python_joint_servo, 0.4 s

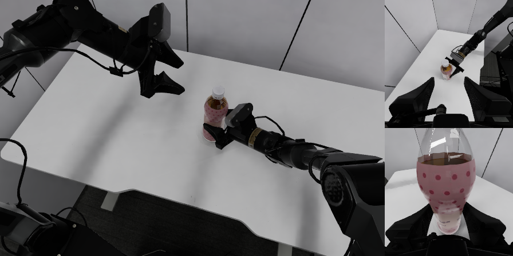R joints 22 126 -61 -58 -50 27, 405 5 89, 39 86 -33, 91 -42 -1, 61. L joints -12 91 -85 -43 65 72, 357 93 300, 25 -70 -67, -95 -32 -2, 66. Camera 20 -39 696, 48 14 -86, 28 -96 0
right.servo_j([0.381, 2.193, -1.062, -1.004, -0.870, 0.471])
right.gripper.move(0.061)
left.servo_j([-0.214, 1.589, -1.488, -0.757, 1.127, 1.251])
left.gripper.move(0.066)

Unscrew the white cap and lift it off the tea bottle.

right.servo_j([0.379, 2.197, -1.062, -0.995, -0.862, 0.464])
right.gripper.move(0.020)
left.servo_j([-0.233, 1.755, -1.594, -0.846, 1.150, 1.378])
left.gripper.move(0.065)
